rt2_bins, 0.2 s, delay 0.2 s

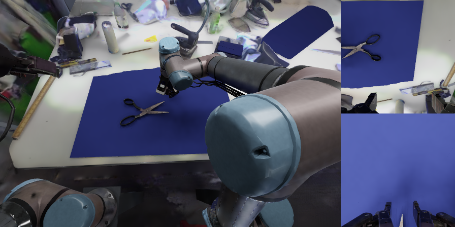R 528 -2 64, 0 1 -100, -83 -55 0, 38. L 369 364 413, 47 0 -88, 1 100 0, 87. Camera 65 12 747, 45 -3 -89, -3 -100 1

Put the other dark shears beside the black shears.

0 110 154 127 128 128 119 146 128 128 128 128 128 128 0
